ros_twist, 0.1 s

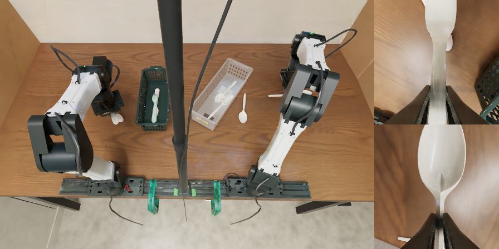R 351 -407 118, -8 -15 -99, -99 -6 9, 10. L 256 280 122, 10 11 -99, 46 -89 -5, 18. Camera -182 -16 838, 48 1 -88, 1 -100 -1

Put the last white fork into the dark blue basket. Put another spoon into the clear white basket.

right_twist: {linear: {x: 0.038, y: 0.140, z: 0.005}, angular: {x: -0.01, y: 0.00, z: 0.49}}
right_gripper: {position: 0.000}
left_twist: {linear: {x: 0.052, y: -0.101, z: 0.044}, angular: {x: 0.02, y: -0.04, z: -0.27}}
left_gripper: {position: 0.000}
